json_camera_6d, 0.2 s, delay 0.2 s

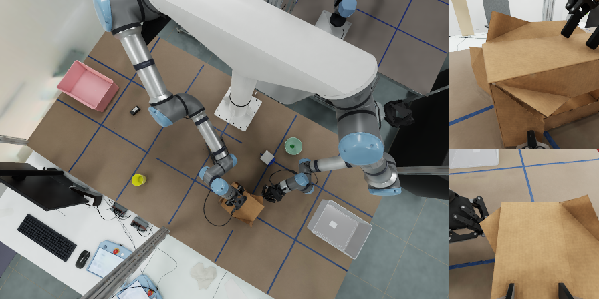R 88 304 1181, 38 42 82, -64 77 -9, 59. L 242 322 1272, -70 49 52, -51 -85 10, 0. Camera 1362, 0 -12 -99
{"right": {"position": [0.088, 0.304, 1.181], "rotation": [0.672, 0.488, -0.557, -0.635, 0.766, -0.095], "gripper": 0.059}, "left": {"position": [0.242, 0.322, 1.272], "rotation": [-0.490, 0.196, -0.850, -0.514, -0.852, 0.100], "gripper": 0.000}}

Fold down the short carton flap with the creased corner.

{"right": {"position": [0.088, 0.304, 1.181], "rotation": [0.672, 0.489, -0.557, -0.636, 0.766, -0.095], "gripper": 0.060}, "left": {"position": [0.241, 0.307, 1.258], "rotation": [-0.500, 0.207, -0.841, -0.520, -0.848, 0.101], "gripper": 0.000}}
